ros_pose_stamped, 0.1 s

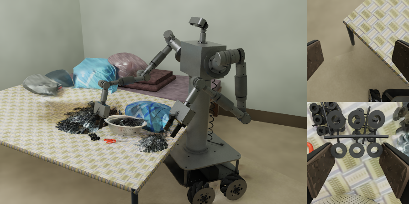R 658 -177 79, 26 12 -96, 31 -95 -4, 51. L 372 439 270, 57 0 -82, 1 -100 1, 78. Camera 890 1615 902, -32 -88 -34, -94 34 0
right_pose: {position: {x: 0.6579, y: -0.1766, z: 0.0787}, orientation: {x: -0.977, y: -0.154, z: -0.142, w: 0.041}}
right_gripper: {position: 0.0507}
left_pose: {position: {x: 0.3718, y: 0.4387, z: 0.2699}, orientation: {x: 0.955, y: 0.009, z: 0.296, w: 0.003}}
left_gripper: {position: 0.0780}

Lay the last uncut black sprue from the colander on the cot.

right_pose: {position: {x: 0.6757, y: -0.1796, z: 0.0458}, orientation: {x: -0.968, y: -0.186, z: -0.164, w: 0.030}}
right_gripper: {position: 0.0470}
left_pose: {position: {x: 0.3719, y: 0.4387, z: 0.2700}, orientation: {x: 0.955, y: 0.009, z: 0.296, w: 0.003}}
